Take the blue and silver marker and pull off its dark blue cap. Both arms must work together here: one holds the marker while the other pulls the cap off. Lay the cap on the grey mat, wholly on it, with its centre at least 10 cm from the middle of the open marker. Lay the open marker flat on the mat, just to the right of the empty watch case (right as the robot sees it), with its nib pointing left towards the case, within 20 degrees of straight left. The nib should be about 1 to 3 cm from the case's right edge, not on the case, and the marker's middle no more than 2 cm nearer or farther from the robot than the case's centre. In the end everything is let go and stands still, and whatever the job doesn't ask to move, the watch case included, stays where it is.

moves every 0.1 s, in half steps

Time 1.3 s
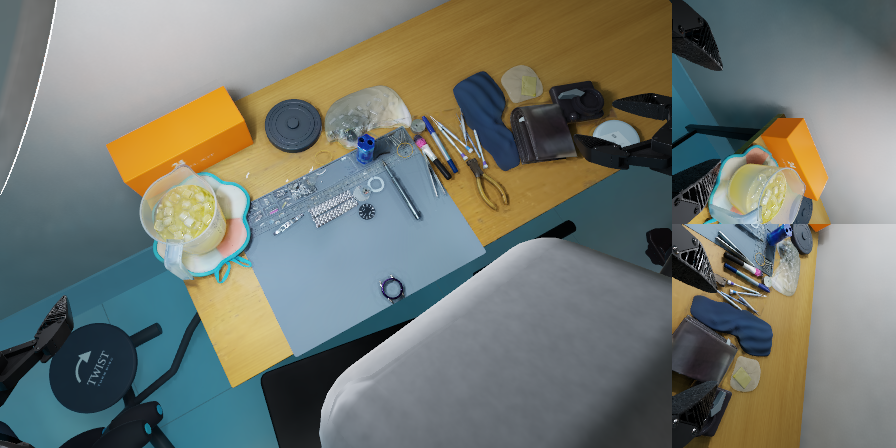C574 R602666347448560561577502564093e599657239 L392662275504556583600503493092e454654180

R487506501499502498495
R476512500496504497495
R440528499494506496481e497500475
R417540501491510495482e495500471
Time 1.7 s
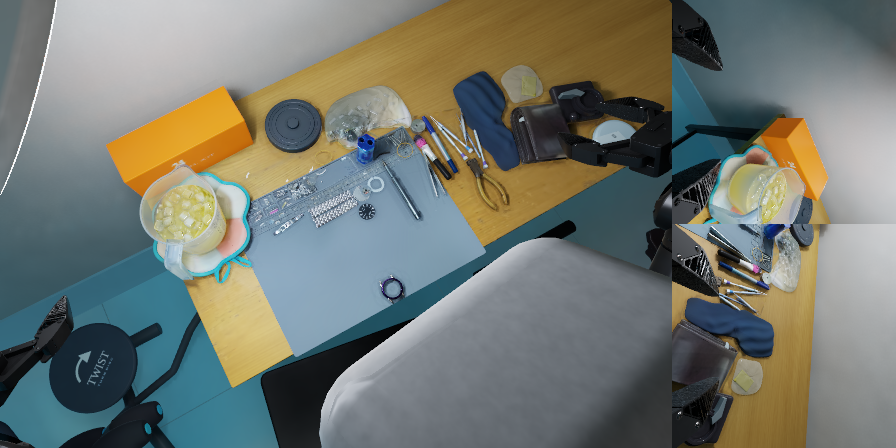C574 R596670347453563562581502559082e597657237 L392662275504556583600503493092e454654180

R391550498488508493468
R381552500487510491476
R370552501488510493466
R369550504489510494475e463506520
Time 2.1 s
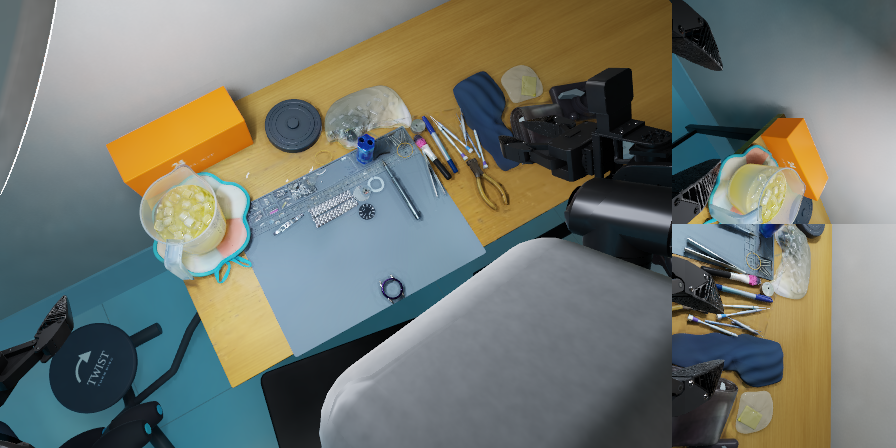C574 R574682348465572560587501549046e589658236 L392662275504556583600503493092e454654180

R377552502489510494468e460504523
R390554501489508492478
R406560502494504496486
R423564501498498501495
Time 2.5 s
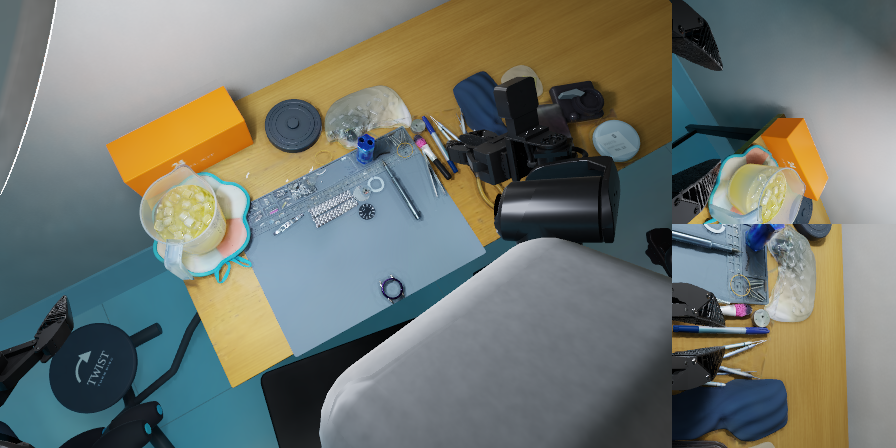C574 R554693349471576558590500544020e582659239 L392662275504556583600503493092e454654180

R460552499
R478538495
R490518498
R496508497
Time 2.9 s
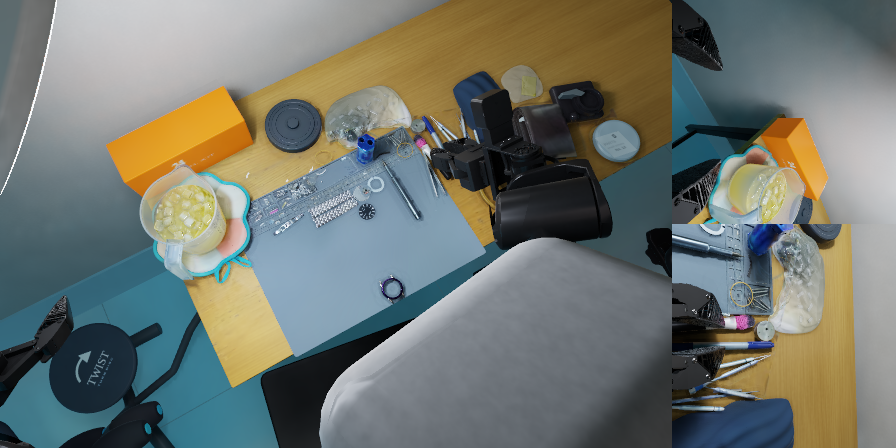C574 R550700349471576558589500545020e583659237 L392662275504556583600503493092e454654180

hold
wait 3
R510500502
R521500503500502500500
R523506502
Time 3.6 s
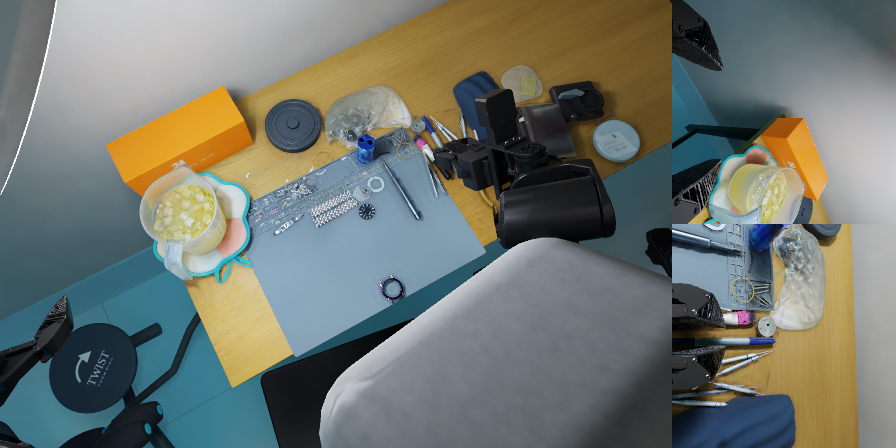C574 R552700349471576558590500544020e583659237 L392662275504556583600503493092e454654180

R513512500e523498498
R506516499e523498498
R512516501
R504514500
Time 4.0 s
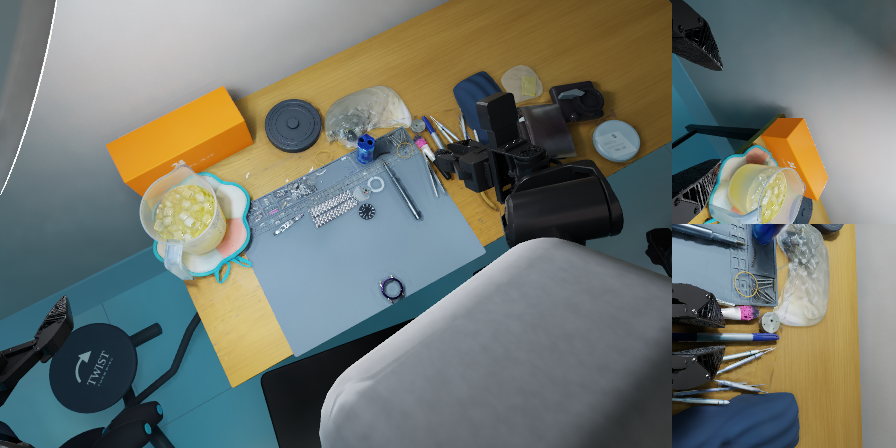C574 R553702349471576558590500544020e586659236 L392662275504556583600503493092e454654180

R504514498
R501508497e513498500
R502504499e514498502
R505502497
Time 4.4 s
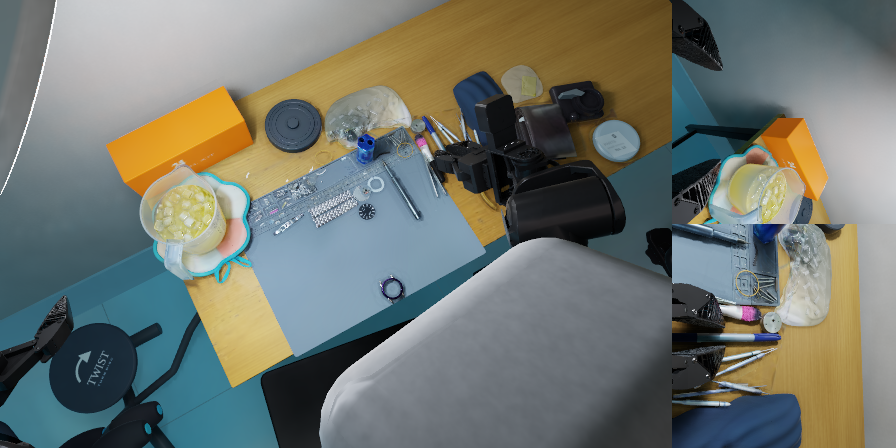C574 R552704349471576558590501544020e587658236 L392662275504556583600503493092e454654180

R504502498
R504502498
R504502498
R504502498
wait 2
R502500499500500500480
R502498499500500500480
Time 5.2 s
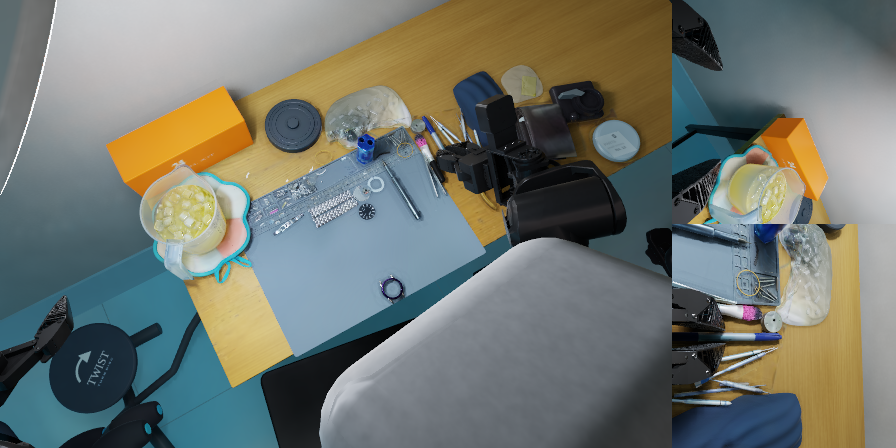C574 R553704349471576558590500544011e588658236 L392662275504556583600503493092e454654180

R502498499500500500487 L512500501500504500500
R500498500500500500491 L525498502498508501500
R500490500500500500491e520498510 L558496506496516502492e496488467
R498480501500500500491e525498515 L584494509495524504492e494484459
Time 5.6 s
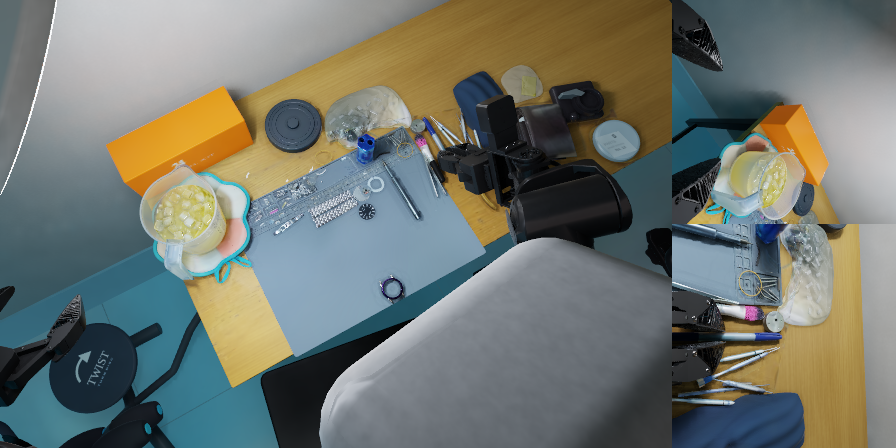C574 R553703348472577557590501544010e590658237 L400662276510557582599504485090e453653177

R500456504 L609494506492532506484
R494434507 L626492510491538504487
R488430499505488502491 L631490512491540504482
R484436490505476502491 L631490512492538506487
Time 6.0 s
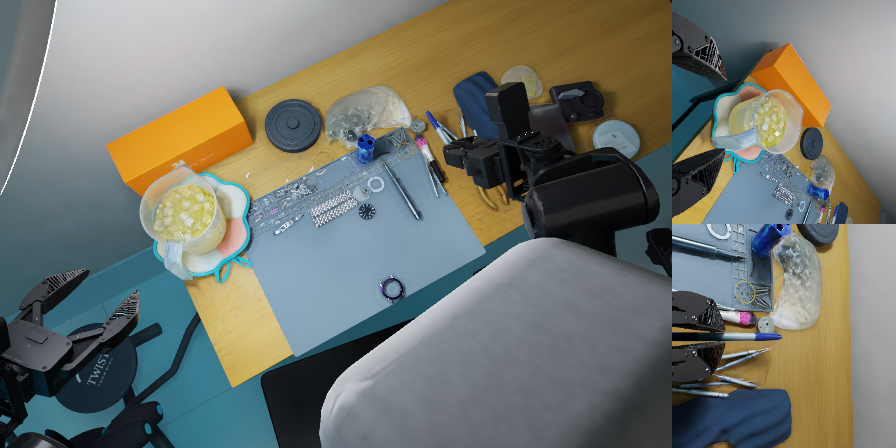C574 R553693347469577555588501548010e596657242 L424660278528562573592505461071e451650171

R485448474503464501491 L633490511492538506483
R484454466503454501491 L635492510492540506488
R487464458502452499491 L633492511492540506483
R490470456504454498491 L634492512492540506488e427478532
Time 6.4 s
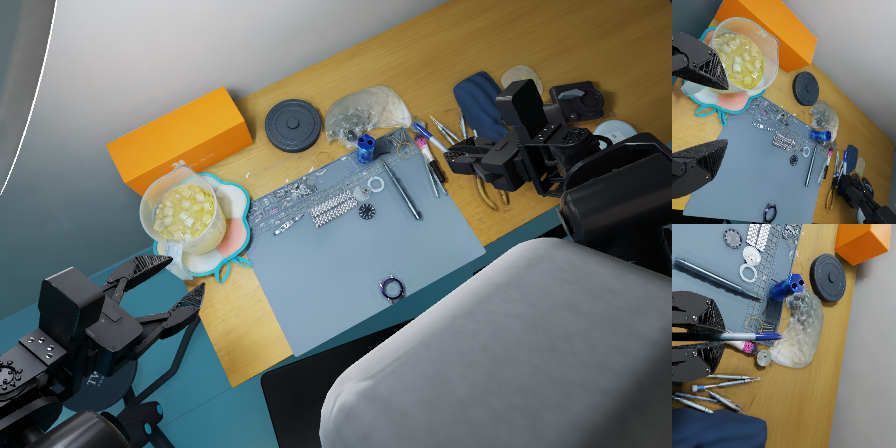C574 R549685338452577543568501574010e614651246 L451658281543568560578505438053e442647173

R488478455502454499491 L635498514492542506483e423478553
R490486454502454499491 L635504514492542506488
R491492458502452499491 L625514517494536505488
R492500455499454498491 L617522518495530504493
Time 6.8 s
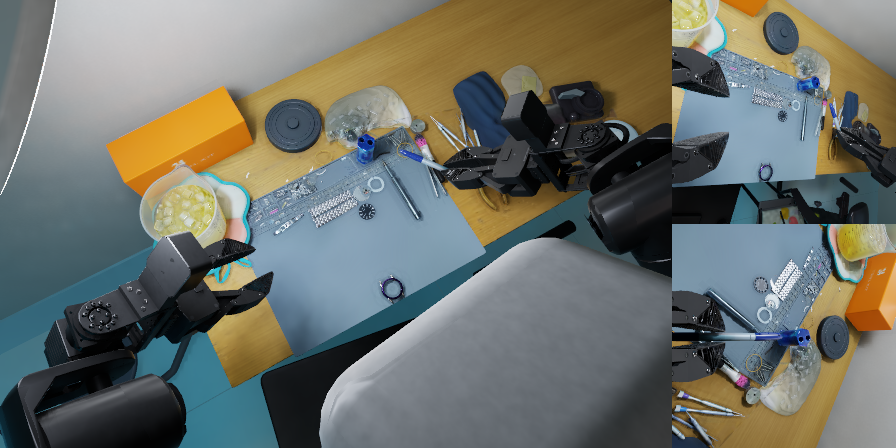C574 R546682329440576524538501592010e628642247 L476660284554572544560504420037e430644187

R493504457499454498491 L610532519495524503500
R490506454500454500491 L606538519496522502500
R492510455500454500491 L603546522496520502500
R490510454500452500491 L601552523495518503500
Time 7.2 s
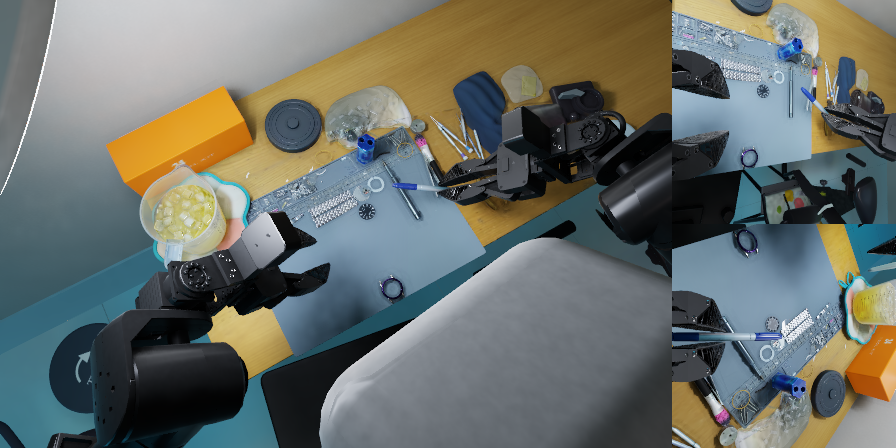C574 R544683319435576503505500600010e636634250 L497668289558574534548503412035e431646203

R489512452499456498491 L599554522495518503500
R486512447500460500491 L599554522496520502500e551524558
R483514440500462500491 L590550522496518502500e554522550
R483516435500466500491 L585546517496516500500
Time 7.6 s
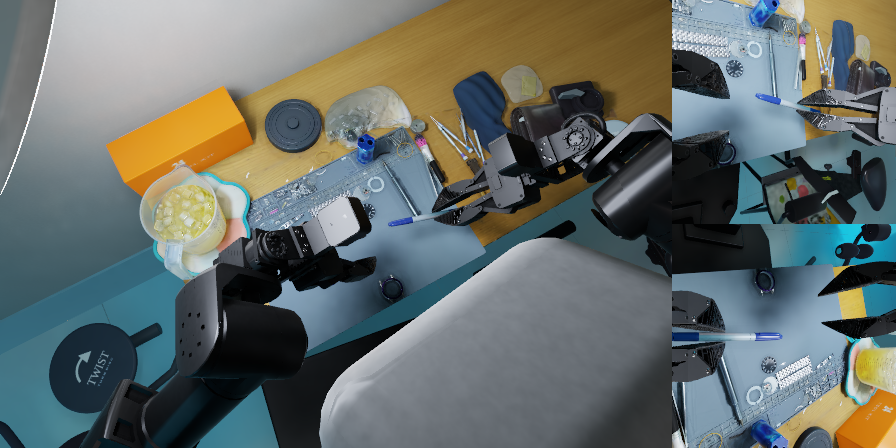C574 R541686308437577485476500597010e639630254 L515678294561576525537501407035e439650214

R484510452500474500491 L558530515498510501500
R490508469500484500491 L537520509498506501500
R494502487501492502491 L516510506
R497498495 L505502502
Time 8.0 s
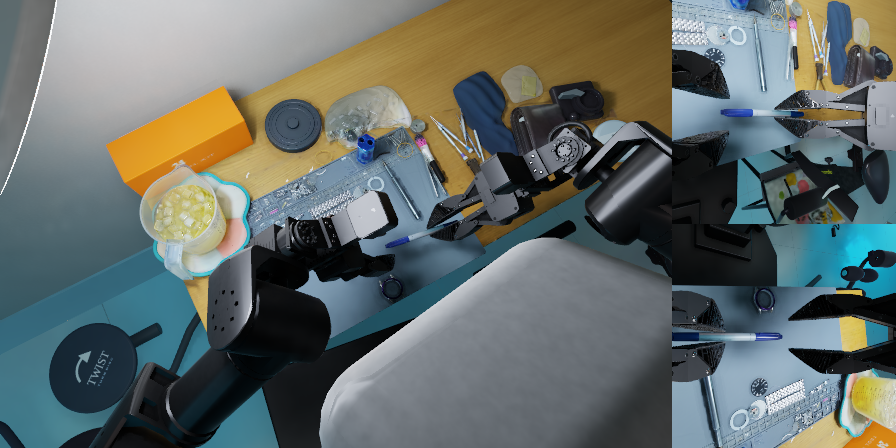C574 R540688302439576479467500594010e639629255 L522682295561576522533500406035e444651218

hold
R497496499
R497498499
R497498499
hold
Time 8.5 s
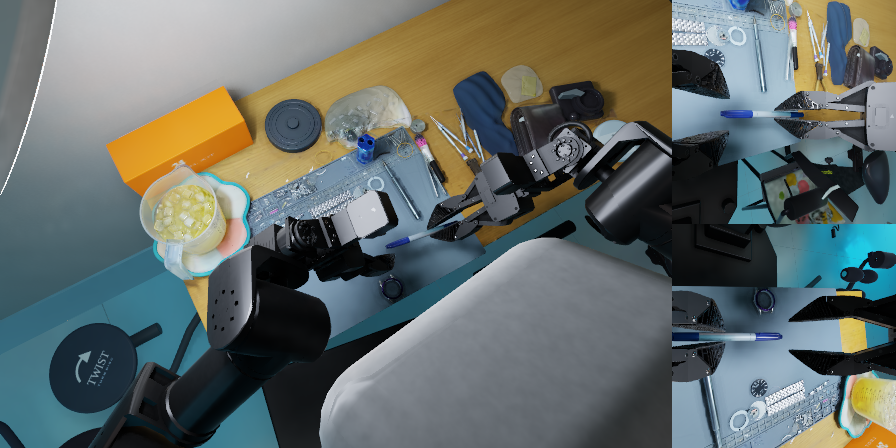C574 R540688302439576478467500594010e639629255 L522682295561576522533500406035e444651218

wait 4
L508508503
L513514505
L523526507500500500494
L529534511500500500494
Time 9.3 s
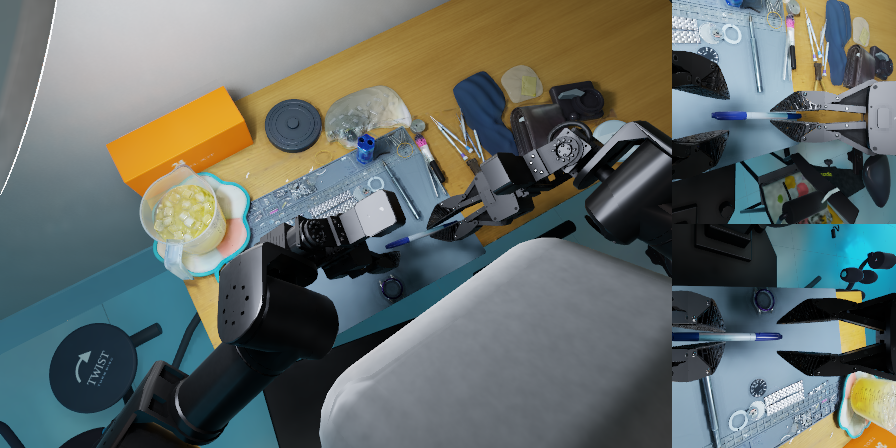C574 R540688302439576478467500594010e639629255 L525685297561576522533501406032e446652218

L528530507498500501493
L518522505
L508512503500500500471
L503506501500500500473
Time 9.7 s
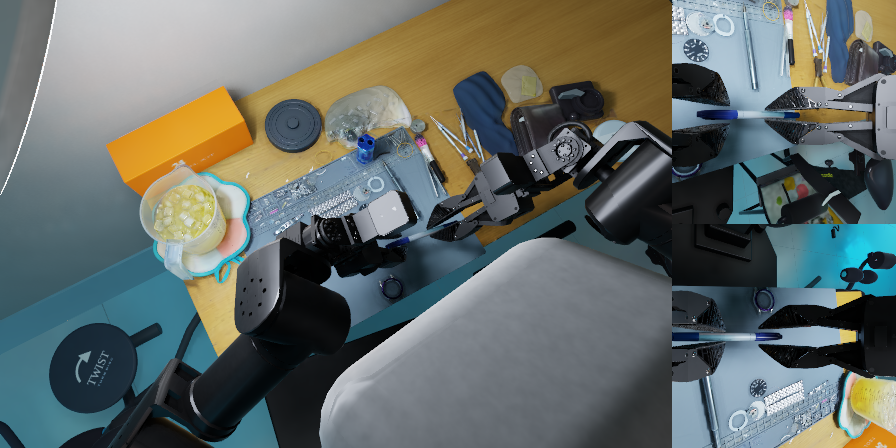C574 R540688302439576478467500594010e639629255 L529688298561576522533501406014e449653219

L500504500500500500483
L500502500500500500491
L500502500500500500491
L498502501500500500491
L492502497
L487502495
